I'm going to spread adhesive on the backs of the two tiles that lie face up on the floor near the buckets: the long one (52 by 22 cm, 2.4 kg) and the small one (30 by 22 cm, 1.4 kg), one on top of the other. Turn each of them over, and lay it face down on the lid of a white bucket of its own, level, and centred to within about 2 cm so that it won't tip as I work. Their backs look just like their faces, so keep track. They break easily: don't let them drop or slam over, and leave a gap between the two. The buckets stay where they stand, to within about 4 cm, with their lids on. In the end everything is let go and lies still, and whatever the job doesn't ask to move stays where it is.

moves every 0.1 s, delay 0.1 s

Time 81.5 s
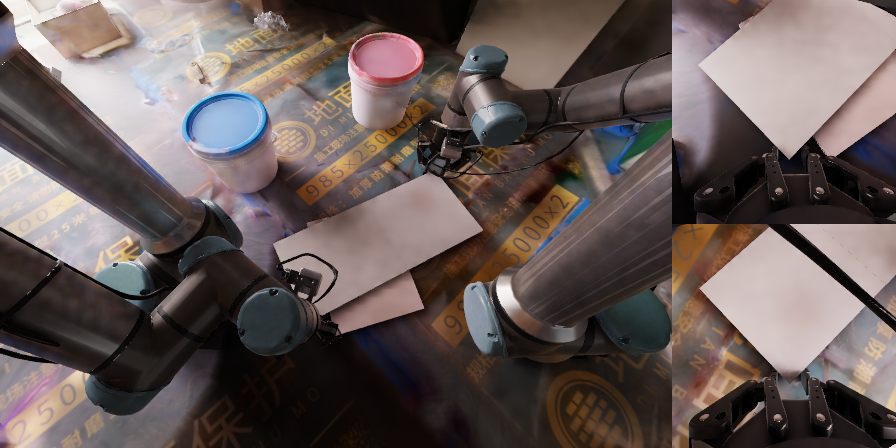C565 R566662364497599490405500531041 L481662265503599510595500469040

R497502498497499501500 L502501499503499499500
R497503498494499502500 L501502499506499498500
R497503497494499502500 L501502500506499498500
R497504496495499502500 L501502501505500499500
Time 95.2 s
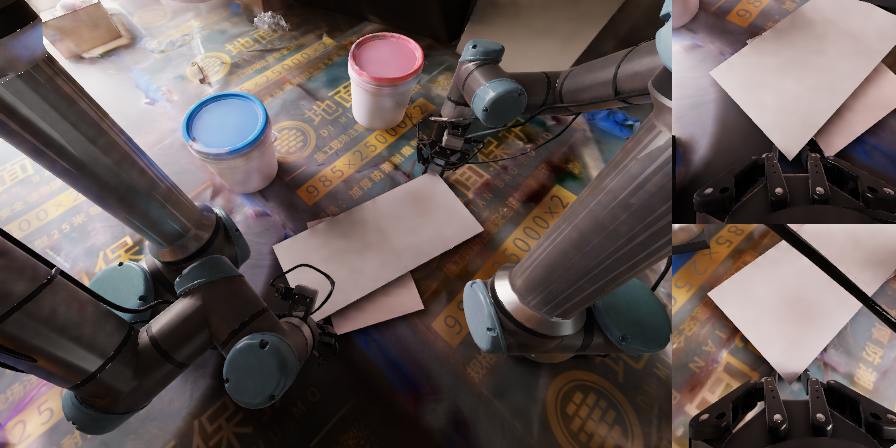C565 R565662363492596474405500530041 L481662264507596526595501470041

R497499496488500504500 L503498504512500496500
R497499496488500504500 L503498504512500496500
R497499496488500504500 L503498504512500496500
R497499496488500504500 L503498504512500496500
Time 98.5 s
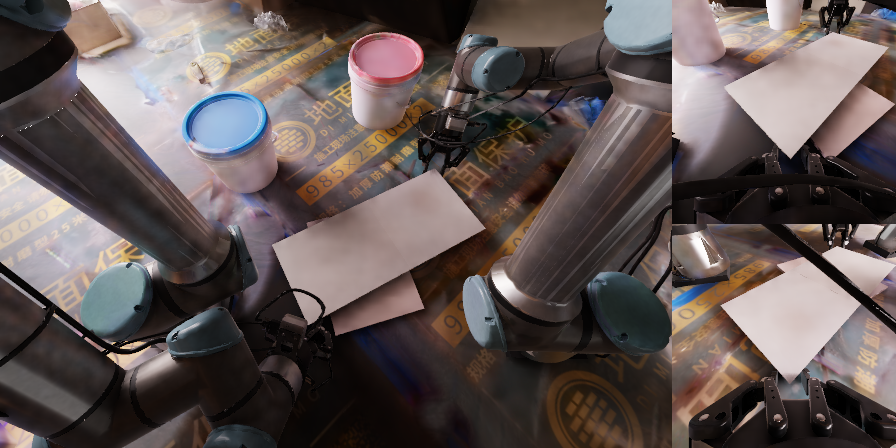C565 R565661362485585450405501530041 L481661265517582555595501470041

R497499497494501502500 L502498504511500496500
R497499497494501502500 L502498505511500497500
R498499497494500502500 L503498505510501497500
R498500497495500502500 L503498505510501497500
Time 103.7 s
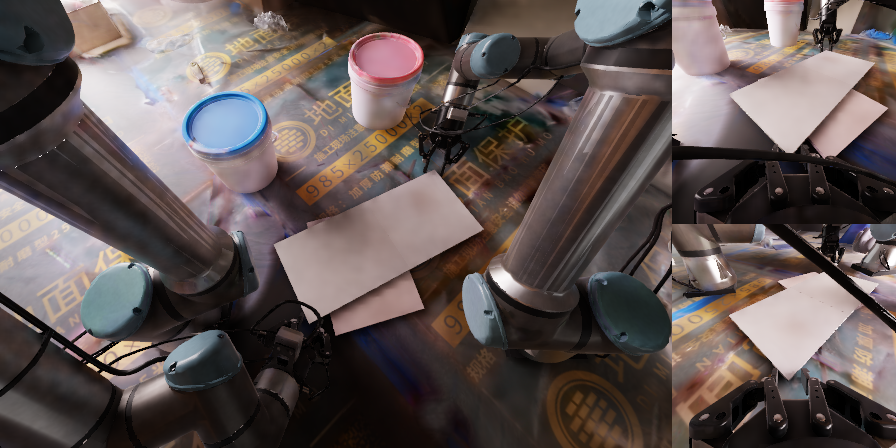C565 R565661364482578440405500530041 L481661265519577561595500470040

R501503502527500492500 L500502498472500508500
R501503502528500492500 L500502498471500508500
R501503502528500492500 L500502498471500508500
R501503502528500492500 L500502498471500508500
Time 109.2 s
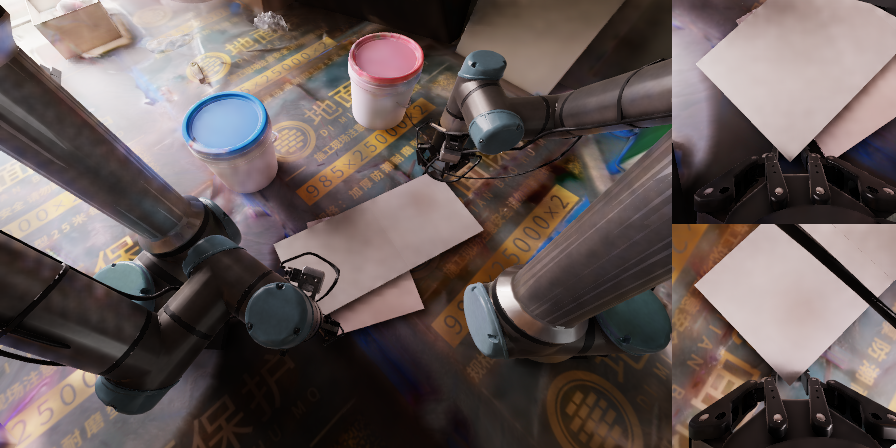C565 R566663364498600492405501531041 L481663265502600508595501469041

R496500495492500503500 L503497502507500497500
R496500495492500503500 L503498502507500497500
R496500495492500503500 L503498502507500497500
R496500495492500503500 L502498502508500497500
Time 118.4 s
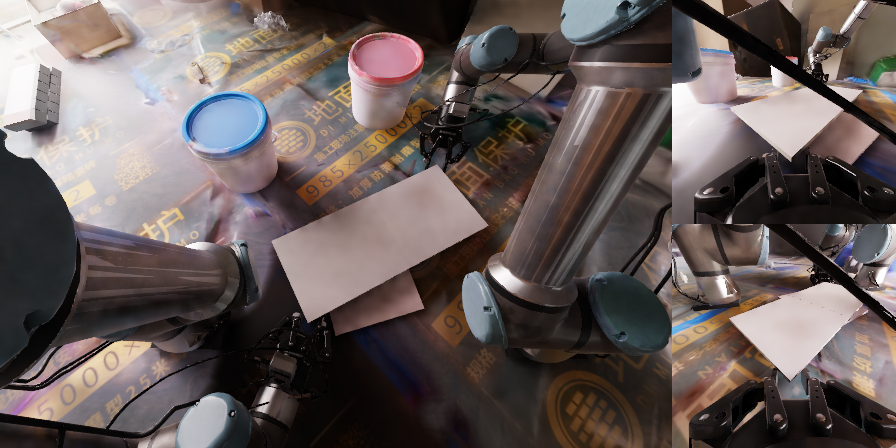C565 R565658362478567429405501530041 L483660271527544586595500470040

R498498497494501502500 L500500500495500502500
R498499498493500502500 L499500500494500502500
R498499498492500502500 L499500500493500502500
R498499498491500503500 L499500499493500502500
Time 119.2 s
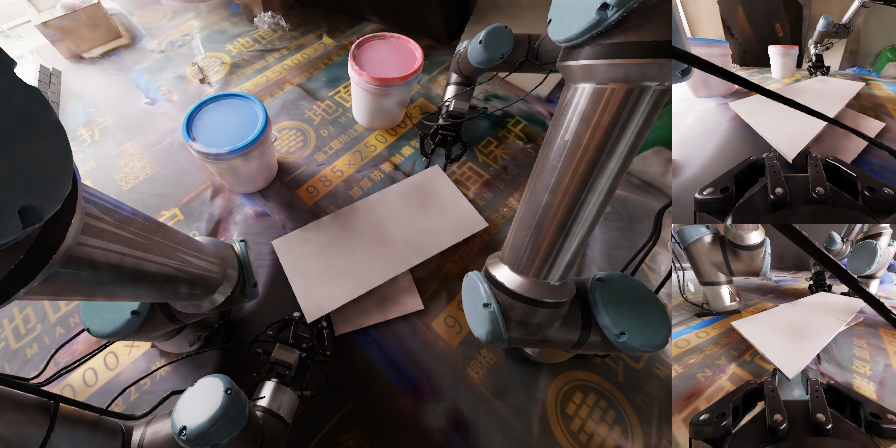C565 R565658362476558423405500530041 L483660271526553581595500470040

R498499497490501503500 L499500499491500503500
R498499497490501503500 L499500499492500502500
R498500496491501503500 L499500499492500502500
R498500496491500503500 L499500499493500502500
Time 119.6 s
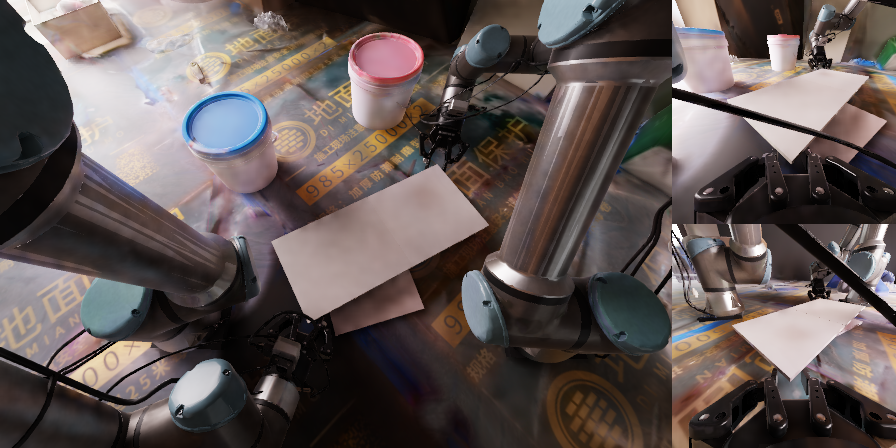C565 R565658362474552419405500530041 L483660270524560576595500470040

R498500496492500502500 L499500499493500502500
R497500495493500502500 L500500499494500502500
R497501495494500502500 L500500500495500502500
R497500496495501501500 L500500500496500501500
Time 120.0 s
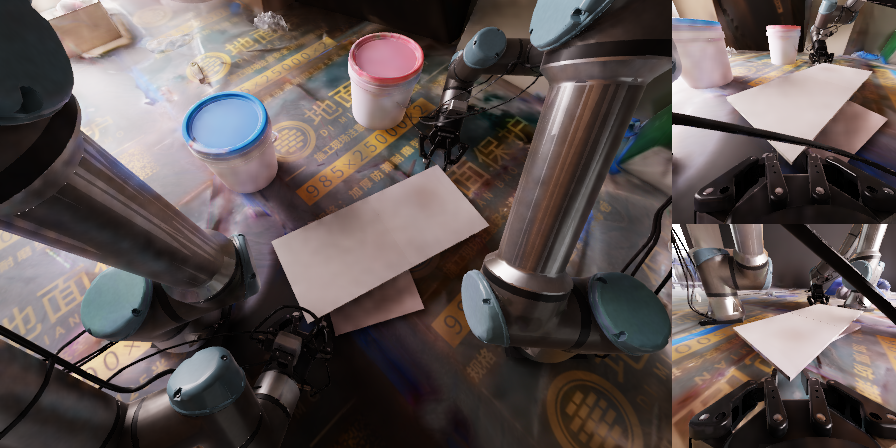C565 R565658361473547416405500530041 L483660270523565573595500470040

R497501495496501501500
R497501495
R497500496
R497500496
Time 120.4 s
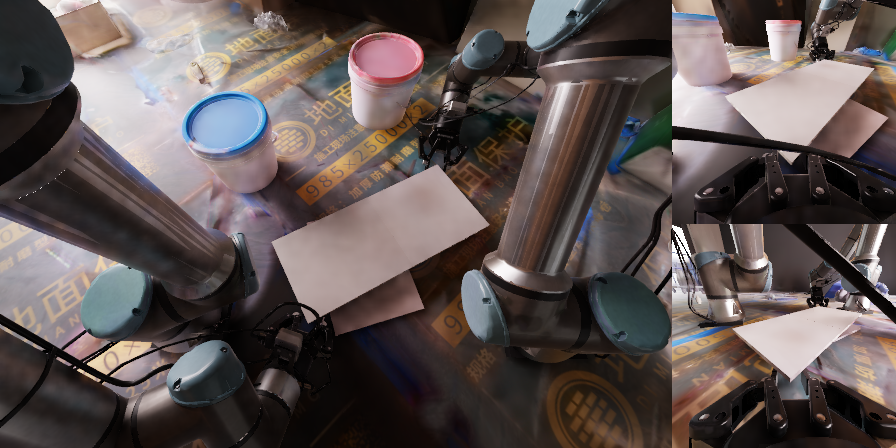C565 R564658360473544415405500530041 L483660270523567571595500470040

R497501495
R497501495
R497501494
R497501495
R497501495
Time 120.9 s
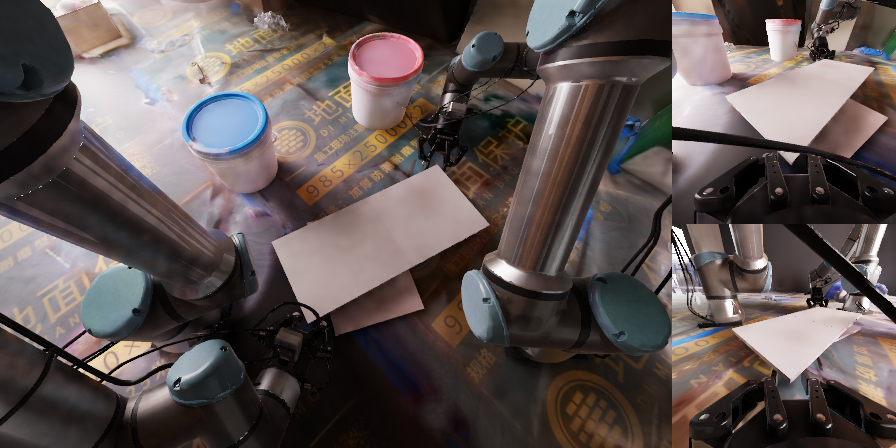C565 R564658360472544414405500531041 L483660270523567571595500470040

R497501495
R497501495
R497500496
R498500497
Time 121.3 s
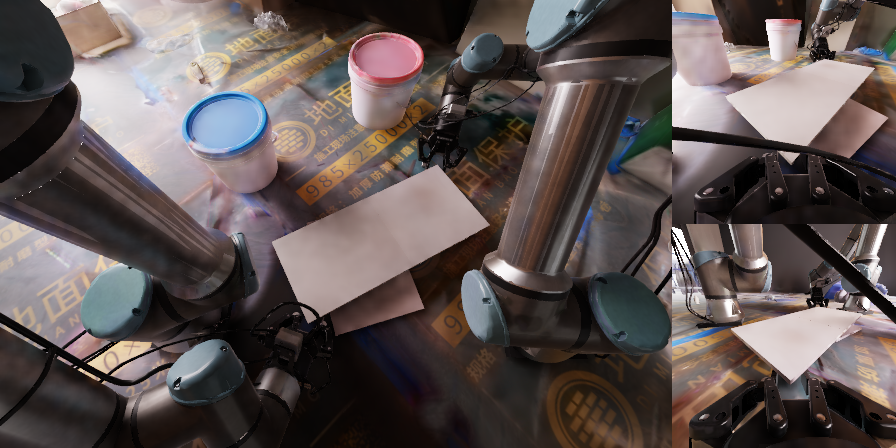C565 R564659359472544414405500531041 L483660270523567571595500470040

R498499497
R498499498
R498499498
R498499498
R498499498
R498499498
R498499498
R498499498
R498499498
R498499499
R498498499
R498498499
R499494499 L500495501
R499490500 L500491502
R502485502 L502486505
R504482504 L503483508500501500500
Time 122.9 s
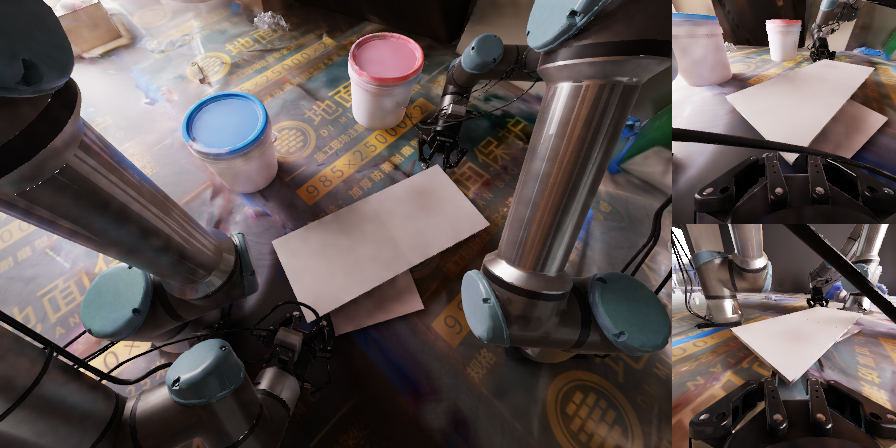C565 R564658358472544414405500531041 L483659270523567571595500470040

R507480506 L505481510
R506483505 L505483509
R508483507500502500500 L506484511500502500500
R509484508 L506485513
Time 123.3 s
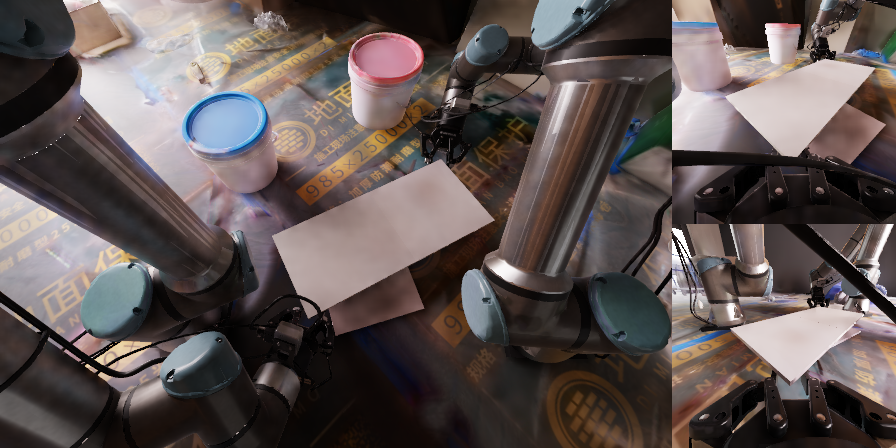C565 R565655360472543414405500531041 L484655272523567571595500469040

R511484510 L507485515
R512484511500502500500 L508485517501502500500
R513484512 L508485519
R510487509 L506488515
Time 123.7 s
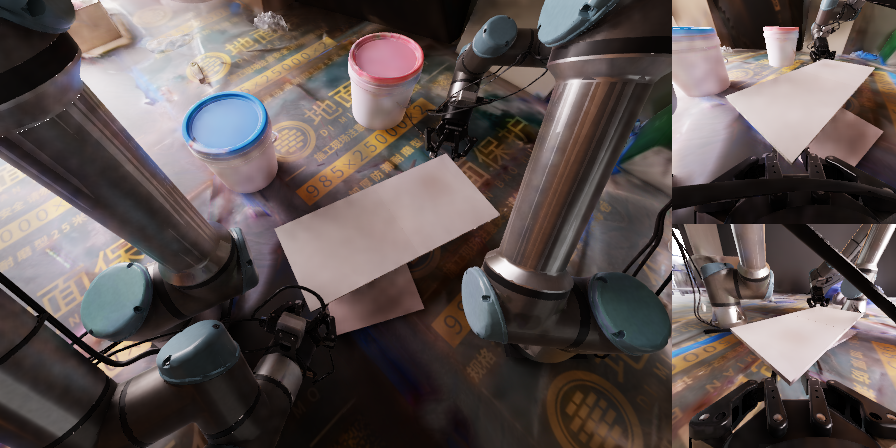C565 R568651362471544415405500532041 L486652276524567570595500468040

R510488509499502500500 L506489515500502500500
R511488510 L506489516
R512487511499503500500 L507488518500503500500
R513487512500503500500 L507488519
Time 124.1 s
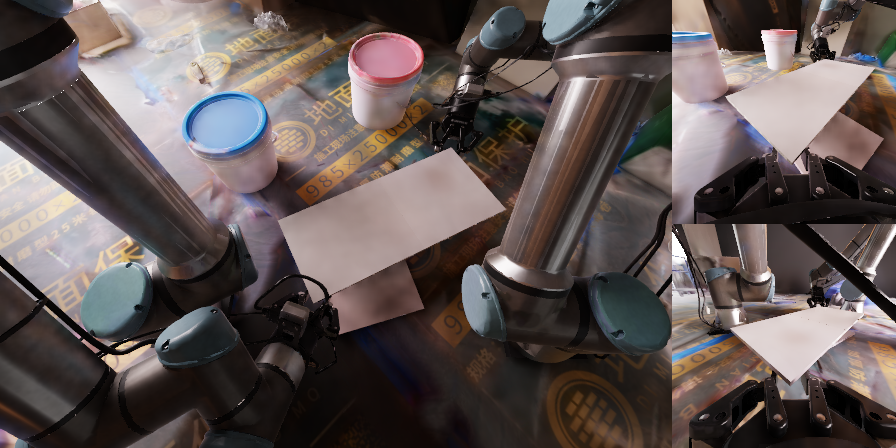C565 R571648365470544415406500534041 L487649279525567570594500466040

R514487512500503500500 L507487520500503500500
R514487513 L507487521
R514487512499503500500 L507488520500503500500
R513487512 L507488520
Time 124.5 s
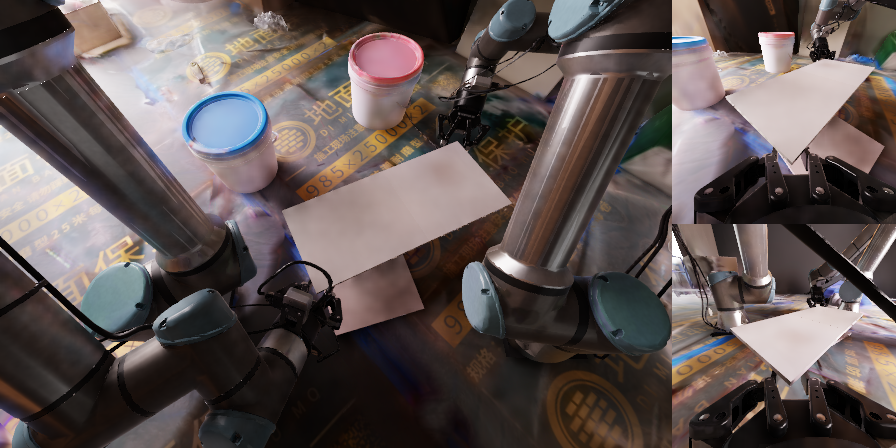C565 R575645368468544416407500536041 L489646284527567569593500464040

R513488512499503500500 L507488520500503500500
R513488512 L507488521
R513488512500503501500 L507487521500503500500
R513488512 L507487521
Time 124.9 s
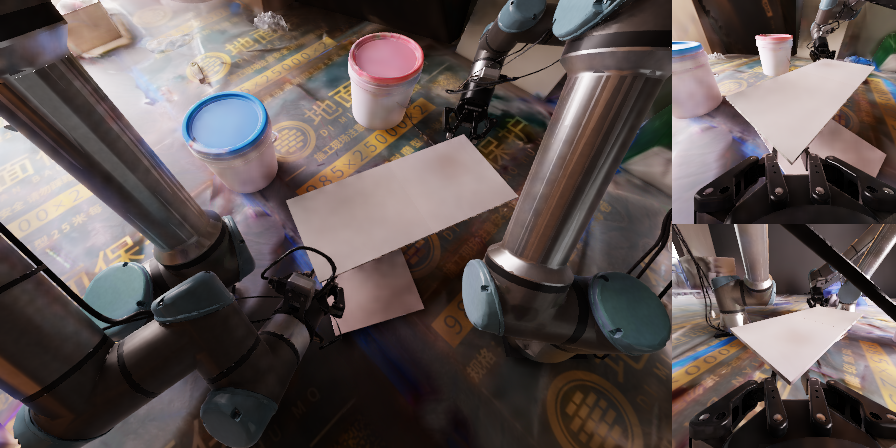C565 R578643371466544417407501538041 L491644288528567569593500462040

R513488512499503501500 L507487521500503500500
R513487512499503500500 L507487521500503500500
R511489510 L506490517
R510489509 L505489517500503499500
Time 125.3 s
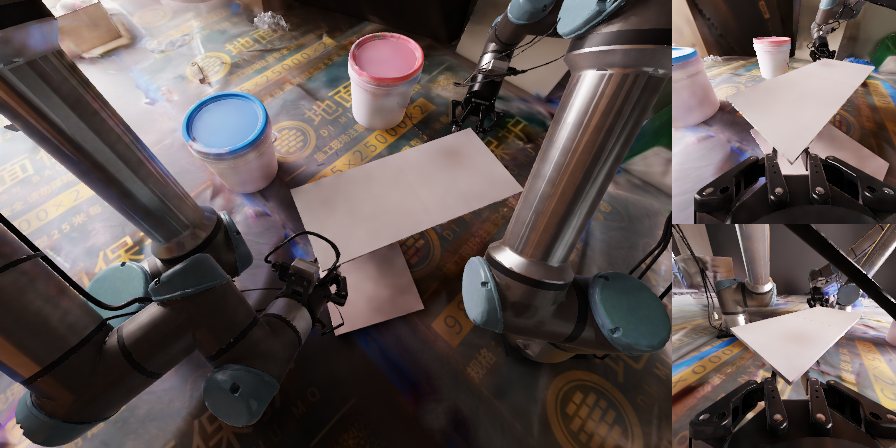C565 R581639374464544418408500540041 L492640294529567568592501460040

R510489509499503500500 L504489517
R510488510 L504487518500503499500
R511487510499503500500 L504487519
R511487511500503500500 L504486520500503500500
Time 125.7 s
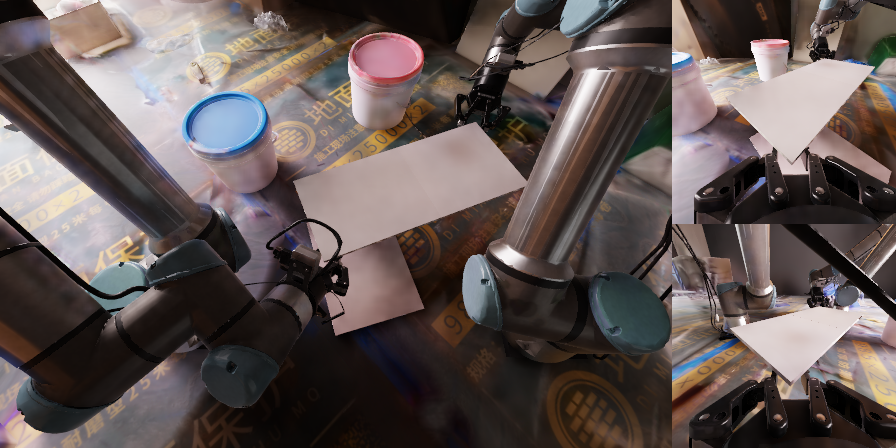C565 R584637376463544418409500541041 L493638297531567568591500458040

R511486511500503500500 L504486520500503500500
R510487511500503500500 L504486520500503500500
R510487510500503500500 L503486519500503500500
R509486510499504500500 L503486519500503499500
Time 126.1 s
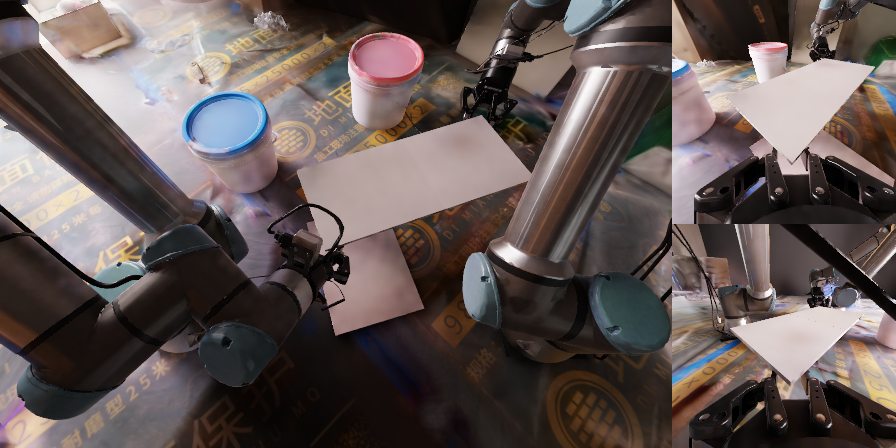C565 R587634379461544419410500543041 L494635302532567567590500456040

R509486510499504500500 L502485519500503499500
R509486510499504500500 L502485520500503499500
R508486510499504501500 L502485520500503499500
R508486509500503501500 L502485520500503500500
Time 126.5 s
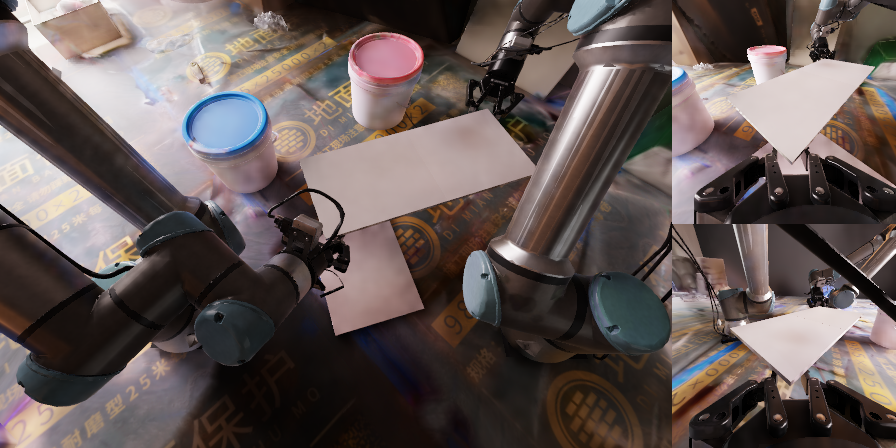C565 R589631381459544420411500546041 L495632307534567566589500454040

R507485509500503501500 L501485519500503500500
R507485509500503500500 L500484519500504500500
R506485508500504500500 L500484519500504499500
R506485508499504500500 L499484520500504499500
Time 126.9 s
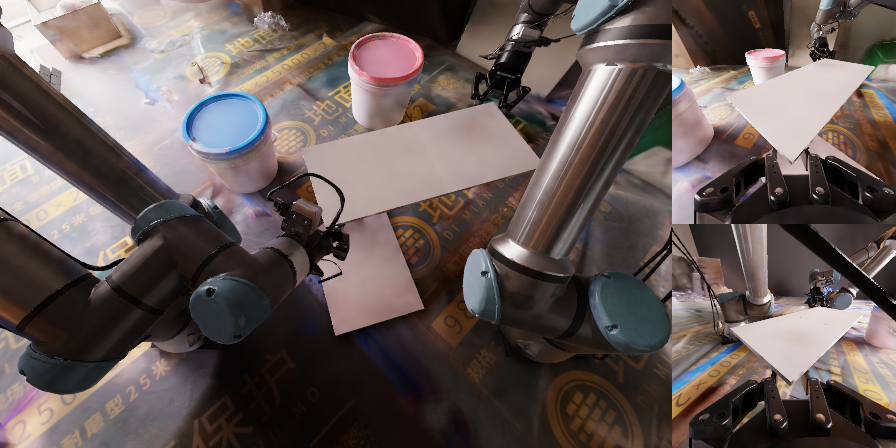C565 R591628383457544421412500548041 L495629312536567565588501452040

R506485508499504500500 L499484520500504499500
R504487507499503500500 L499486517
R504487507499503500500 L499486516
R503487506499503500500 L498486516500503499500
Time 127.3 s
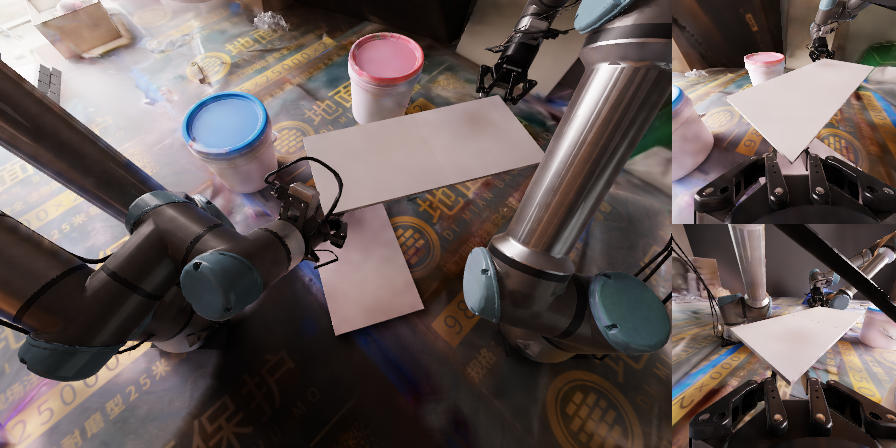C565 R593624385454544423414500551041 L495625317538567564586501449040

R503487506500504500500 L497486517500503499500
R503486507500504500500 L496485518500503499500
R502486507500504500500 L496485519500503499500
R501485507500504500500 L495485519500504500500
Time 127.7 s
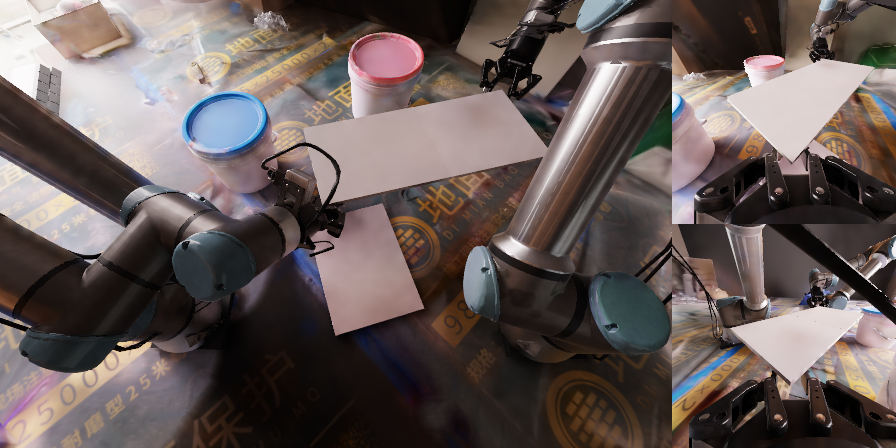C565 R594622387453544424415500553041 L494622321539567563585500447040

R501485506500504500500 L494485518500504500500
R500484506500504500500 L494485518500504500500
R500484506500504501500 L493485518499504499500
R499485505500504501500 L493486517499504499500
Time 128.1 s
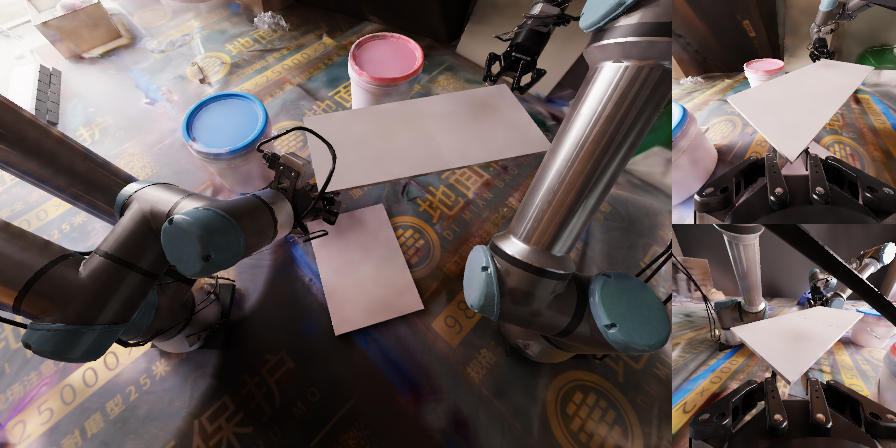C565 R594619388450544425417500555041 L493619325541567562583501444040

R498485505500504500500 L492486517499504499500
R497486505500504500500 L491487517500504499500
R497486504500504500500 L491487518500504499500
R496486504500504500500 L490487518500504499500
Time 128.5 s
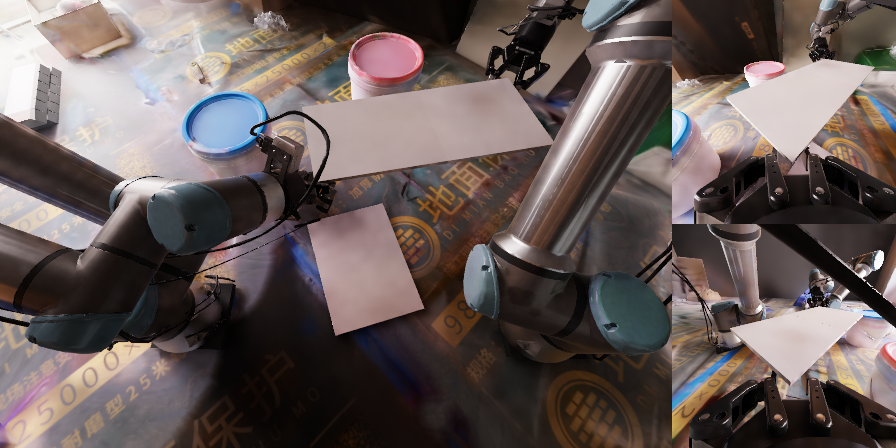C565 R594616389448544427419500558041 L491616330543567561581501442040

R496487504500504500500 L490487517500503499500
R495487503500504500500 L489488516500503499500
R494488503500504500500 L489488516500504499500
R493488503500504500500 L488488516500504499500
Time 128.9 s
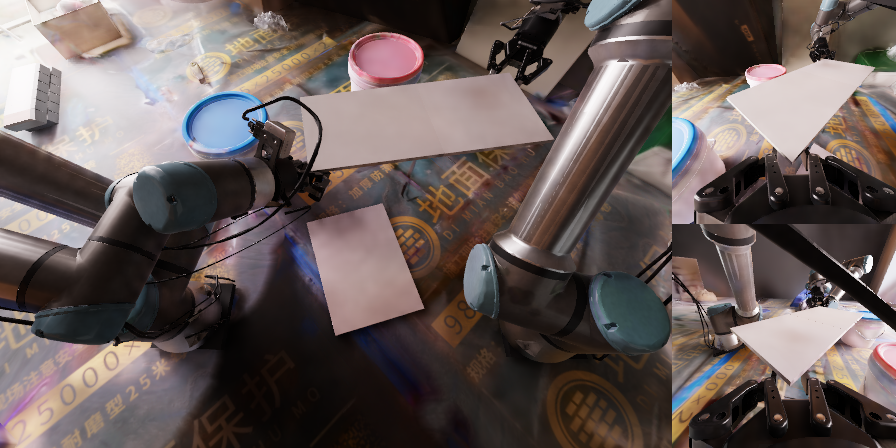C565 R593613390445544429421500561041 L488613334545567559579501439040

R492488503500504500500 L487488516500504499500
R492488503499504500500 L487488516500504499500
R491488502499504500500 L486489516500504499500
R490489502500504500500 L485489515500504499500
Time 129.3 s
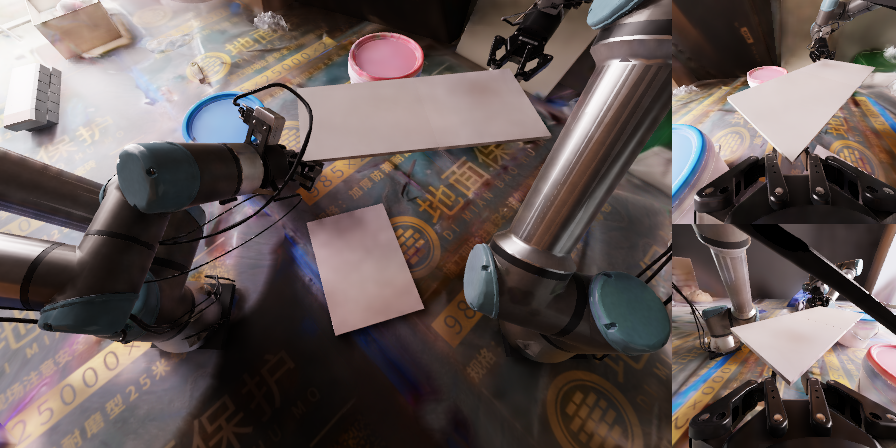C565 R592611391443544430422500563041 L485611338547567558578501437040

R489489501500504500500 L484490515499504499500
R488490501500504500500 L484490515499504499500
R487490500500504500500 L484490515500504499500
R489492500500504500500 L487490512500504499500
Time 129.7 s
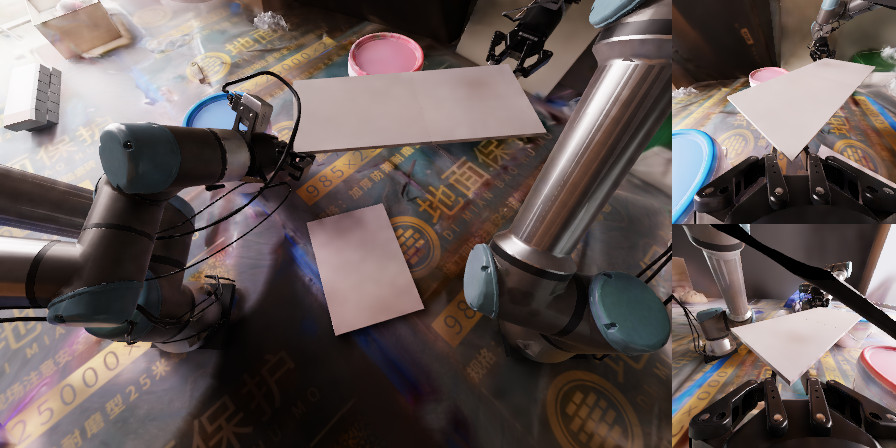C565 R590609392441544432424500565041 L481610342548567556576501434040

R488493500500504500500 L487490511500504499500
R487493499500504500500 L486490511500504499500
R486493499500504500500 L485490511500504499500
R484493499500504501500 L484490512500504499500
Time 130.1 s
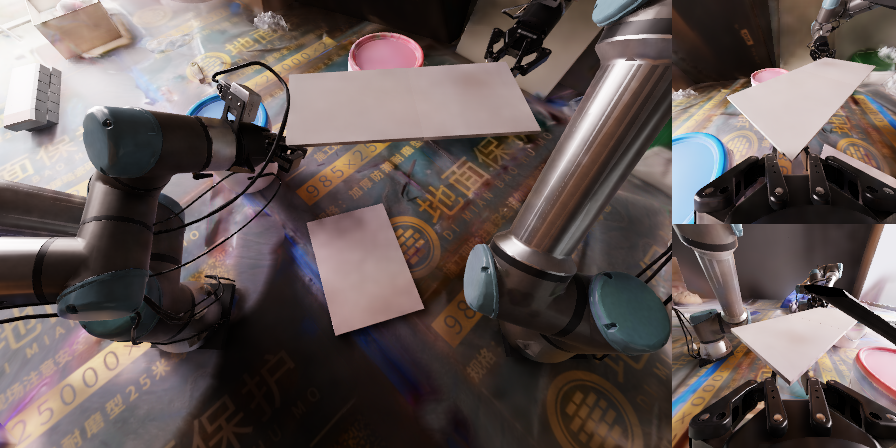C565 R587607392439544434427500568041 L476608345550567554573501432040

R484493499500503501500 L483490512500504499500
R485494499500503501500 L485491511500503499500
R484495498500503500500 L484491510500503498500
R483495498500503500500 L483491510500503498500
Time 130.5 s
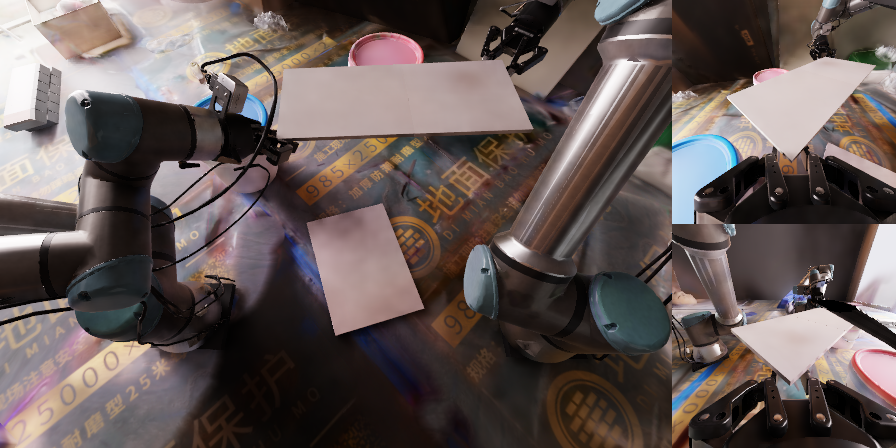C565 R584606392437543436428500570041 L472607348551568553572501430040

R482495497500503500500 L482492509500503498500
R481495497500503500500 L481492509500504498500
R481495497500503500500 L481492509501504499500
R483496497500503500500 L484492508501503499500
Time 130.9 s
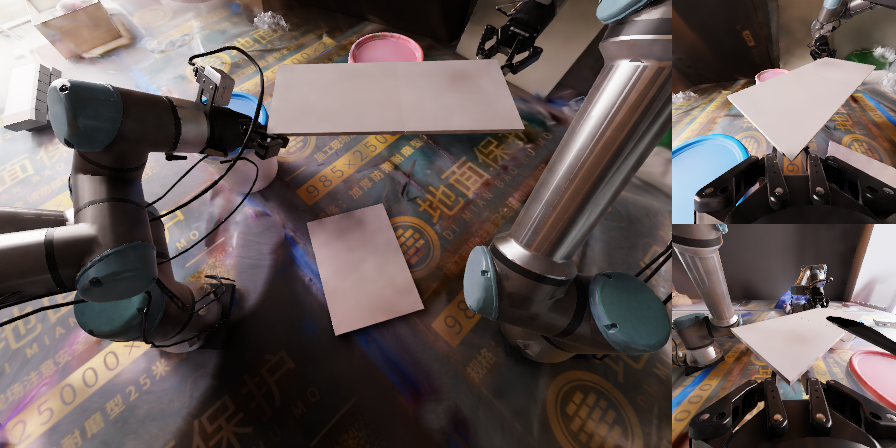C565 R581605391436544437430500571041 L467606351553568552570500429040

R483496497500503500500 L484492508501503499500
R482497496500503500500 L483493507501503499500
R481497496500503500500 L482493507500503499500
R480497496500503500500 L480493507500503498500
